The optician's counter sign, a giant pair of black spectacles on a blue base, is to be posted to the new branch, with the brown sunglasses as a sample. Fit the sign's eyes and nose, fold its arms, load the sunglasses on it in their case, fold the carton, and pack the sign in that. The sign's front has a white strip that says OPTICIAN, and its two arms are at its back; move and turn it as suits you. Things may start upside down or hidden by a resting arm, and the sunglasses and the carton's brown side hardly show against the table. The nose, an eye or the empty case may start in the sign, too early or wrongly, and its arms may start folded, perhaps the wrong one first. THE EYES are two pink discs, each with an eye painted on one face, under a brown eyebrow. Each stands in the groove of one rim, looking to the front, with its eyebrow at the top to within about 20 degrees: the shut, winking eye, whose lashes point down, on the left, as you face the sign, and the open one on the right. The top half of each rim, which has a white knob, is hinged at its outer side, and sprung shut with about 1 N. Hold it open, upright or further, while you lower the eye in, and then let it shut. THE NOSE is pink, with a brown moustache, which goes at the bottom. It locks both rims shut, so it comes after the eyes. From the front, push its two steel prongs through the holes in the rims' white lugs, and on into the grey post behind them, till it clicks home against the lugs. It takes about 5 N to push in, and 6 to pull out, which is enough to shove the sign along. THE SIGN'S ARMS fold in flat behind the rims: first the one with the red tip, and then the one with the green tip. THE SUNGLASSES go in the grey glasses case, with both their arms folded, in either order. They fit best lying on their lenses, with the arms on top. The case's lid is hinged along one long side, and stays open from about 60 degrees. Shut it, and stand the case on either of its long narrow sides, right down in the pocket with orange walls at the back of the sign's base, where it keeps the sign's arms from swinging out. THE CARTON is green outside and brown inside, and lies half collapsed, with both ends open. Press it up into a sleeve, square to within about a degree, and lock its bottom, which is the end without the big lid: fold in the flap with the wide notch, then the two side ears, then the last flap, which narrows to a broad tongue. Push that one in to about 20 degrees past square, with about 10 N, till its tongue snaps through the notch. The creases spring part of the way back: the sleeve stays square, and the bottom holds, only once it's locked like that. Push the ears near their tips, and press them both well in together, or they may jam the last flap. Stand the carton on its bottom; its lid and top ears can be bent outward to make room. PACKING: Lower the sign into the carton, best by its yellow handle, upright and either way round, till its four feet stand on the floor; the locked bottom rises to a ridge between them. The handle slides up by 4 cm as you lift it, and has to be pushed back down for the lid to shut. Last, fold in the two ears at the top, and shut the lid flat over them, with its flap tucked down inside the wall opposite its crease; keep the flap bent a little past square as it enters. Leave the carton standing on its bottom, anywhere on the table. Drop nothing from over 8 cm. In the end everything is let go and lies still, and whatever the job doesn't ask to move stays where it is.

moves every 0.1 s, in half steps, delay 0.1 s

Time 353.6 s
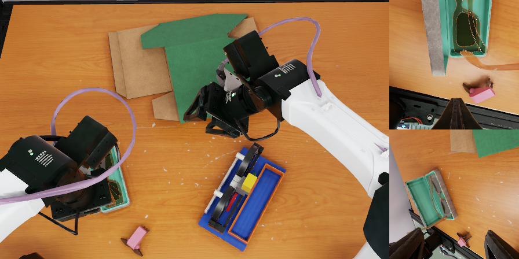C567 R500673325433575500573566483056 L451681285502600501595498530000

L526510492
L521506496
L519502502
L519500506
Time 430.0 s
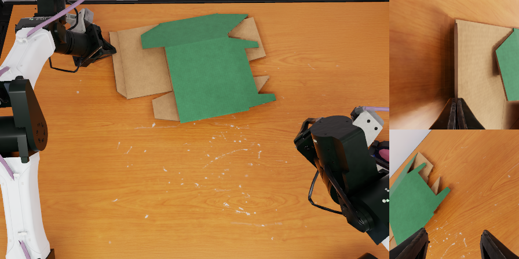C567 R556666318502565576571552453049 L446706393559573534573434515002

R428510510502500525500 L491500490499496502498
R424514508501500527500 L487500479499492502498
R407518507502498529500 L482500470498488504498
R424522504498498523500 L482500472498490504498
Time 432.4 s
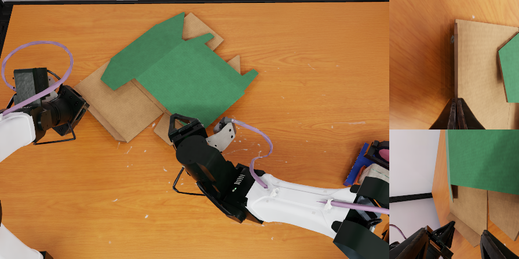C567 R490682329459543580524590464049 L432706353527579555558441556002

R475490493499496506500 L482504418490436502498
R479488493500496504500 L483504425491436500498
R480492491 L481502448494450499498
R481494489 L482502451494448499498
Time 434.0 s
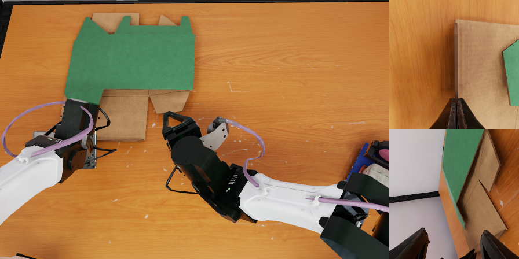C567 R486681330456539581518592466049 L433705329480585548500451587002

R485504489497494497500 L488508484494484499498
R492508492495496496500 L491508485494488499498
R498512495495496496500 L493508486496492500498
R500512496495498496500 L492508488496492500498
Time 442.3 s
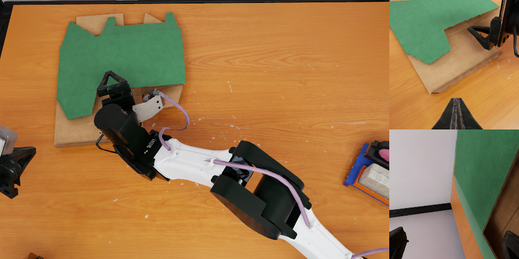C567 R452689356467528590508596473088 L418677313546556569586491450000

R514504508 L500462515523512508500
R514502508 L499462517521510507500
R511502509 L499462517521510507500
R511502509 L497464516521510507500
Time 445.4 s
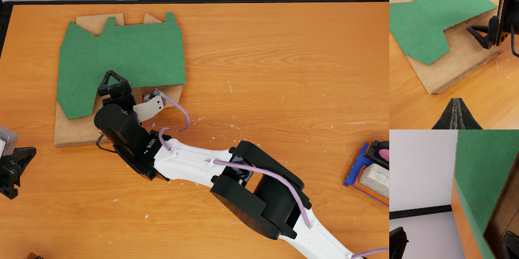C567 R453688356468528591508596473088 L418677312547555569585492449000

R504504502 L499464517519508506500
R504504502 L497464516519508506500
R504504502 L499464517519510506500
R505504504 L497464516519508506500
R505504504 L499464517519508506500
R504504502 L497464516519508506500
R502504501 L499464517519508506500
R502510505 L497464516519508506500
R502516510 L499464517519508506500
R502524514 L497464516519508506500
R502524516500498500500 L499464517519508506500
R503518519 L497464516519508506500
R500510520 L497464516519508506500
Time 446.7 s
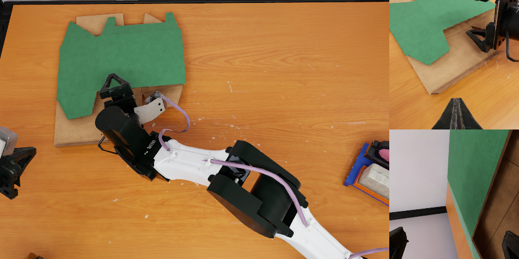C567 R454693357470530590510595472088 L418677312547555569585492449000

R495498515503496503500 L497464516519508506500
R492498514503494503500 L499464517519510506500
R491500511505494504500 L499464517519508506500
R491500511505494504500 L499464517519508506500
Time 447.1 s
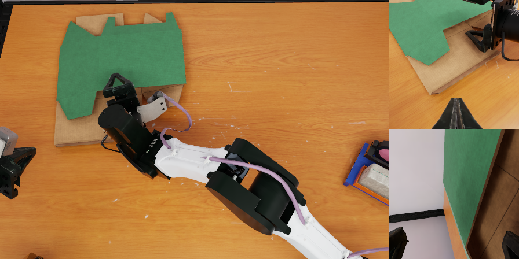C567 R454695358470530590510595471088 L418677312547555569585492449000

R493500510503494503500 L497464516519508506500
R491496509503494503500 L497464516519508506500
R492488508503494503500 L497464516519508506500
R492486508503494503500 L499464517519508506500
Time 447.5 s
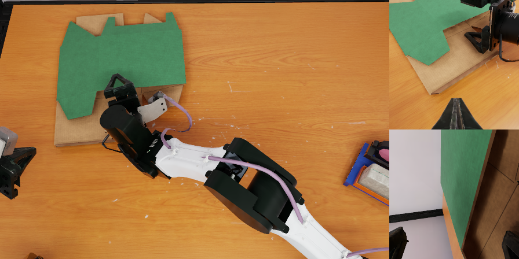C567 R454697359470530590509595471088 L418677312547555569585492449000

R493488506504496502500 L499464517519508506500
R493488506504496502500 L499464517519508506500
R493488506504496502500 L497464516519508506500
R493488506504496502500 L497464516519508506500
R493490506504496502500 L498466514519508506500
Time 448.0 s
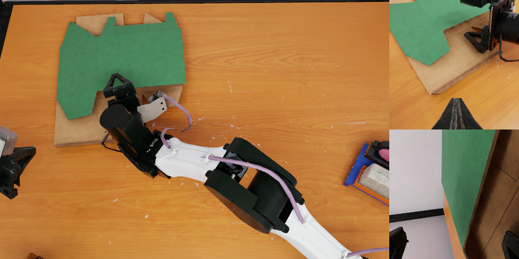C567 R454696359469530590509595471088 L418677313547555569585492449000

R493490506504496502500 L499470513517508505500
R496492505 L499472513517508505500
R496494505 L499472513517508505500
R496496505 L499472513517508505500
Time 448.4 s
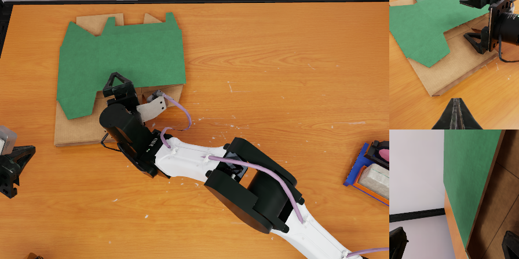C567 R454696359469529590509596472088 L418676313547554570585493448000

R496496505 L499472513517508505500
R497496503 L499472513517508505500
R497496503 L499474513516508507500
R496496505 L497474512515508506500
R496496505 L497474512515506506500
R496496505 L497474512515506506500
R496496505 L499476513515506505500
R497496503 L499476513515506505500
R498496504 L499476513515506505500
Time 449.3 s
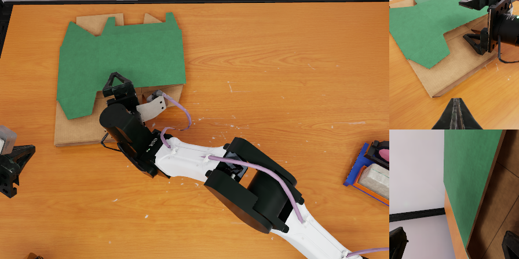C567 R454696360469529590509596472088 L418676313547554570585493448000

R499496502 L499476513515506505500
L499476513515506505500
L498478510513506506500
L499482508511506505500
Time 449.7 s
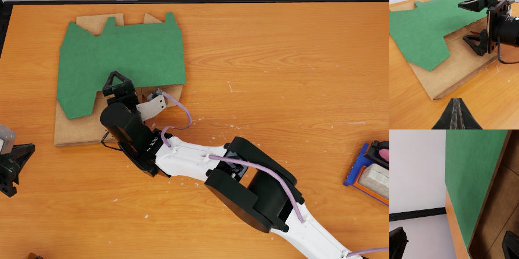C567 R453695360468529590509596473088 L418675314548552571584495447000

L498486505507504505500
L498492504505502502500
L497494503
L499496502
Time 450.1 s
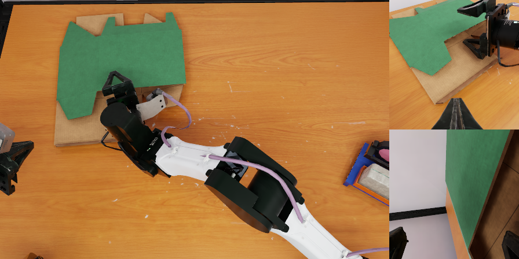C567 R453695360467528590509596473088 L418673314548551571584497445000

hold
hold
R500502504
R500502509
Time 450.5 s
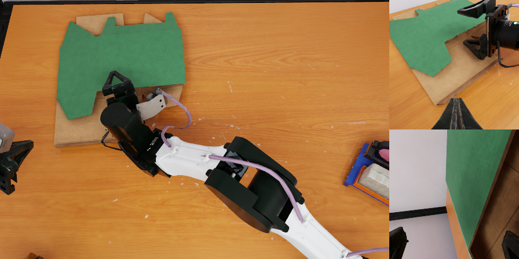C567 R453695360467528590509596473088 L418673315548550572584498445000

R500502520
R496500529
R494500534
R494504532
R497508521
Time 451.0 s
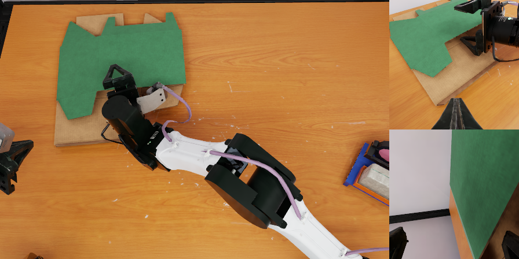C567 R453694365467526591507596474088 L418673315548550572584498445000

R497512516496498494500
R496512514496498494500
R494510515
R496510514
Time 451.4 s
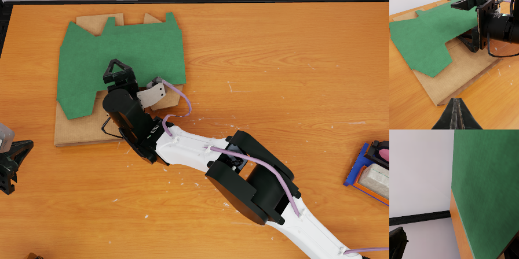C567 R453694367467527591507596474088 L418673315548550572583499445000

R496510514
R496510514
R498510510
R498510505
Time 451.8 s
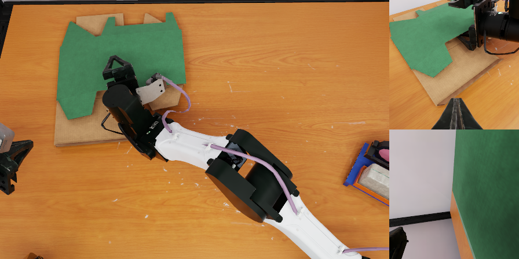C567 R453694370467527591507596474088 L418673315548550572584499445000

R500510500
R498508499
R498508499
R498508499
R498508499
R498508499
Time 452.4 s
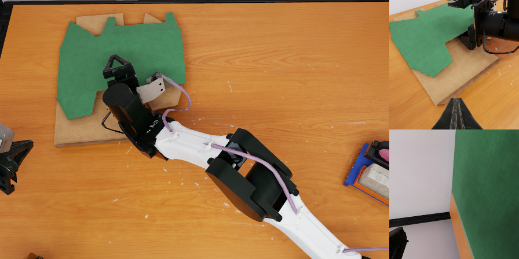C567 R453694371467527590508596474088 L418673315548550572584499445000

R498508499
R498506499
R498504499
hold
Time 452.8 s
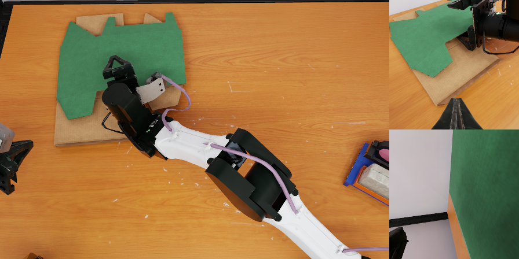C567 R453695371467529590509596473088 L418673315548550572584499445000

hold
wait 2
R499498497503500503500
R500498496505500502500
R502496495509500504492
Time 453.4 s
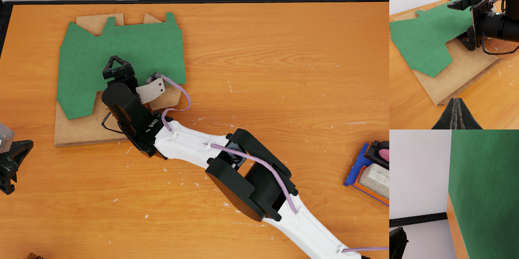C567 R453695371467529590509596473088 L418673315548550572584499445000

R505498493511500505492
R508502492513502506486
R509504491513502506491
R509502491515502506484
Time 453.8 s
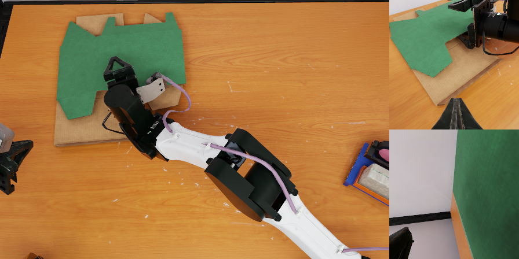C567 R452694371466525591508597476078 L418673315548550572584499445000

R509500491516502507489
R509496491516504507484
R507492490518504508488
R506490487518504508484
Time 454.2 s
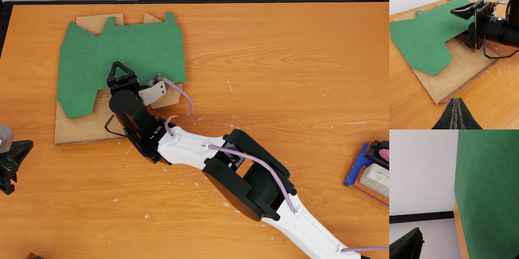C567 R453695370466519592506598482056 L418673315548550572584499445000

R504490486518504508488
R503492484516504507484
R501494483516502507488
R499494482516502507484
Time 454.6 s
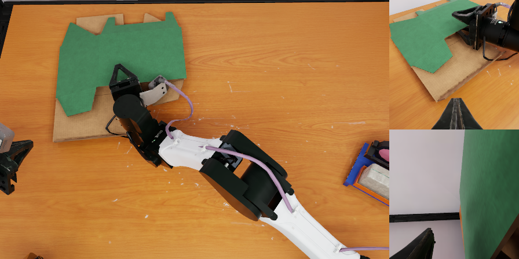C567 R453695371466513593504599488038 L418673315548550572584499445000

R498492484516502507489
R498490484517502510484
R497482483517502512489
R498478486517502512490
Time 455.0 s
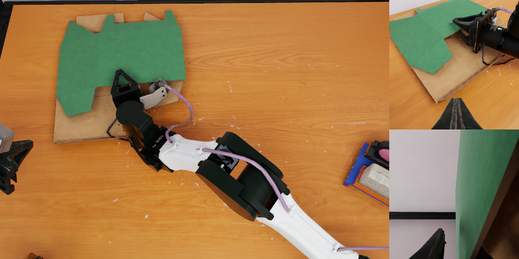C567 R453697370466508594504600493016 L418673315548550572584499445000

R498474486515502511495
R497472488513502510500
R497472488510502511500
R496472489509502510500
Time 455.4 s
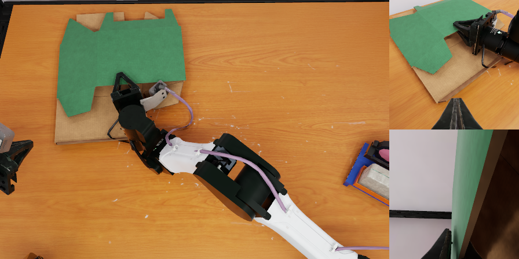C567 R453697369466504594503600497008 L418673315548550572584499445000

R496474489509500510500
R496474489507500510500
R496474489507500510500
R496474489507500510500
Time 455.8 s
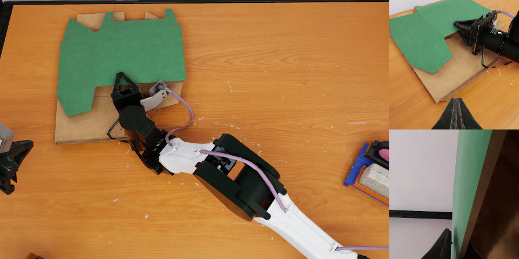C567 R453697369466503594503600498008 L418673315548550572584499445000

R496474489507500510500
R496474489507500510500
R496474489507500510500
R496474489507500510500
R496476489505500509500
R497482492504500506500
R498488495
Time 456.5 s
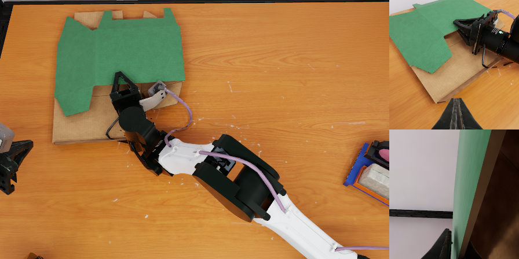C567 R453695369466501594500600499008 L418673315548550572584499445000

R503492499
R504492500
R504494500
R504494500
R503494499
R503496499
R504496500
R503496499
R503496499
R503496499
R503496499
R503496499
R503496499500502500492
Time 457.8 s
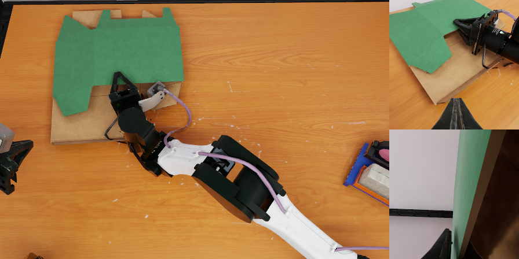C567 R452694368466499594499600500008 L418673315548550572584499445000

R503496499500500500492
R503496499
hold
R500494500
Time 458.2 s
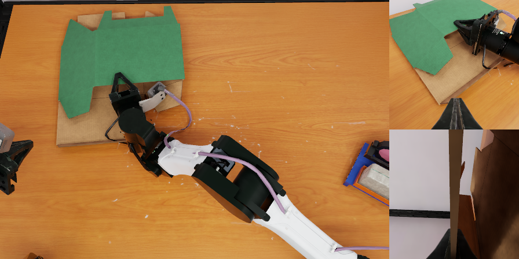C567 R453695368467500594499600500003 L418673315548550572584499445000

R500492500
R500492500
R500492500
R500492500
R500492500
R500492500
R500490500
R497488501
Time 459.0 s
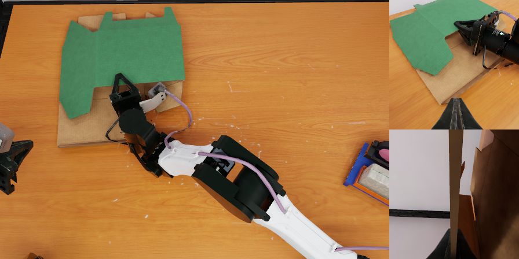C567 R453695368467500594500600500003 L418673315548550572584499445000

R497490501
R497490501
R497488501
R497488501
R497490501
R497488501
R507474499502494496498
R518458499504490491498
R537428496505480478498
R545396498509470469498
R553384499514464464498
